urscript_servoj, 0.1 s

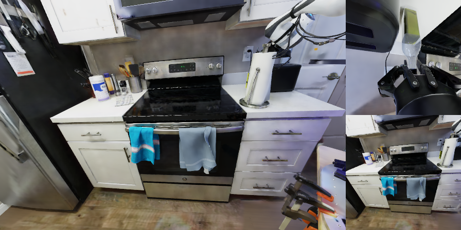R joints -57 26 12 -92 38 163 -49, 573 -617 235, 67 -39 -63, 50 86 1, 37. Camera 302 570 343, 64 -62 -45, -72 -69 -8
servoj([-0.9996, 0.4480, 0.2030, -1.6106, 0.6603, 2.8505, -0.8581])
rq_move(148)

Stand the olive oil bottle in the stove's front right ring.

servoj([-1.0130, 0.3713, 0.2122, -1.6852, 0.6808, 2.8477, -0.8693])
rq_move(255)
